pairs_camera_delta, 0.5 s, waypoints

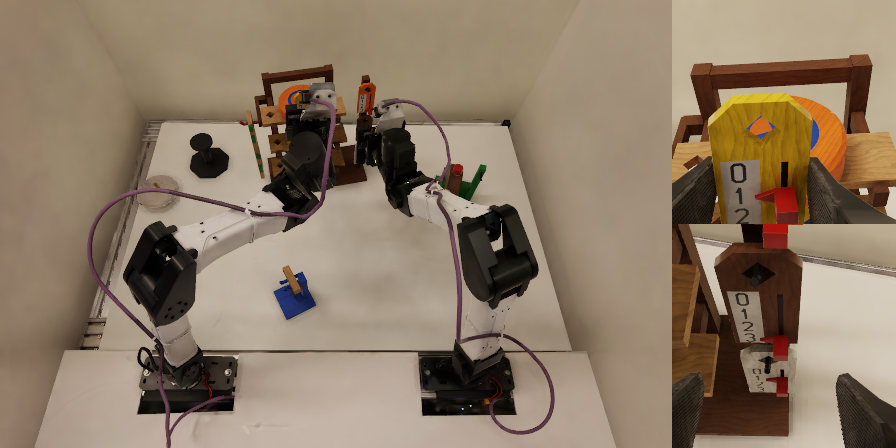R 89 -209 1001, -22 -72 66, 98 -18 12, 60. L -62 -235 816, -17 -92 35, 98 -12 15, 40. Camera 964, 1 -50 -86

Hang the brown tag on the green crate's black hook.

R: position x=-6 y=-9 z=-5 rotation rx=+1.1 ry=-0.4 rz=+0.0 grip=-1 | L: rotation rx=-0.2 ry=+0.0 rz=+0.2 grip=-2
